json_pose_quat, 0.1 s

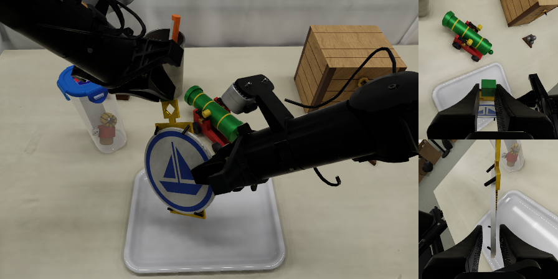R 232 8 155, 13 76 -63, 71 -52 -47, 21. L 315 73 223, 26 -53 -81, -34 -83 43, 17. Camera 20 10 484, 63 -1 -78, 1 -100 2
{"right": {"position": [0.232, 0.008, 0.155], "rotation": [0.366, -0.842, -0.328, -0.221], "gripper": 0.021}, "left": {"position": [0.315, 0.073, 0.223], "rotation": [0.255, 0.942, -0.134, 0.173], "gripper": 0.017}}

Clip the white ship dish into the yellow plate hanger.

{"right": {"position": [0.231, -0.010, 0.171], "rotation": [0.366, -0.843, -0.321, -0.227], "gripper": 0.022}, "left": {"rotation": [0.255, 0.942, -0.133, 0.173], "gripper": 0.000}}
